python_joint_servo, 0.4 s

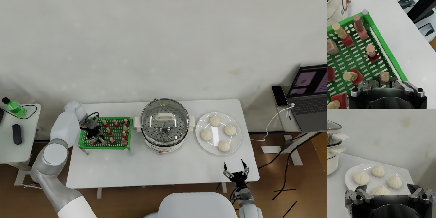R joints -107 69 50 118 12 -4 -7, 389 -383 174, 95 -2 -32, 7 -96 25, 90. L joints 145 52 -71 -46 -39 -39 69, 539 375 147, -16 -26 -95, -85 53 0, 21. Camera 76 37 1348, 49 -3 -87, -3 -100 1
right.servo_j([-1.860, 1.211, 0.875, 2.053, 0.213, -0.072, -0.126])
right.gripper.move(0.090)
left.servo_j([2.535, 0.900, -1.241, -0.804, -0.686, -0.682, 1.200])
left.gripper.move(0.021)

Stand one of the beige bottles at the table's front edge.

left.servo_j([2.381, 0.854, -1.245, -0.899, -0.727, -0.633, 1.323])
left.gripper.move(0.016)
